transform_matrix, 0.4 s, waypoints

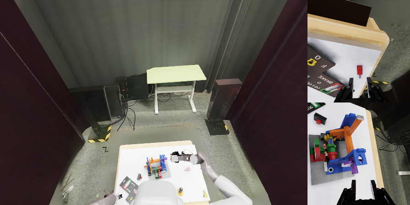R 443 -156 208, 40 60 -69, 90 -9 44, 30. L 209 316 46, 25 7 -97, -26 97 0, 28. Camera -55 -9 1386, 71 -2 -71, -6 -100 -3
right matrix: -0.198 0.895 0.399 0.443 0.793 -0.093 0.603 -0.156 0.577 0.435 -0.691 0.208; gripper: 0.030
left matrix: -0.934 -0.259 0.246 0.209 -0.250 0.966 0.070 0.316 -0.256 0.004 -0.967 0.046; gripper: 0.028

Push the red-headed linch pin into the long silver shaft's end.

right matrix: -0.196 0.896 0.399 0.443 0.793 -0.094 0.602 -0.157 0.577 0.434 -0.692 0.208; gripper: 0.031
left matrix: -0.934 -0.258 0.247 0.217 -0.248 0.966 0.070 0.318 -0.257 0.004 -0.966 0.015; gripper: 0.029
